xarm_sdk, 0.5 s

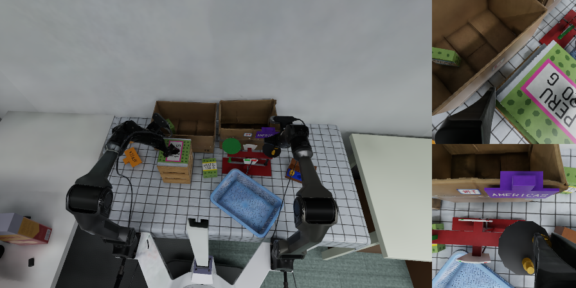R 398 -272 209, 41 3 -91, 7 -100 0, 12. L 359 179 206, 34 -47 -82, -70 -70 11, 100. Camera -155 -40 1026, 54 3 -84, 7 -100 2
right.set_servo_cartesian([398.4, -272.0, 208.5, -180.0, -24.5, 4.1])
right.set_gripper_position(103)
left.set_servo_cartesian([359.0, 179.0, 205.8, 172.2, -34.6, -40.4])
left.set_gripper_position(846)

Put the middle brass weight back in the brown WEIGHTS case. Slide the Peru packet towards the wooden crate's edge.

right.set_servo_cartesian([393.6, -296.8, 237.7, -182.7, -24.7, 6.9])
right.set_gripper_position(42)
left.set_servo_cartesian([338.8, 162.4, 204.7, 171.8, -33.7, -40.3])
left.set_gripper_position(847)
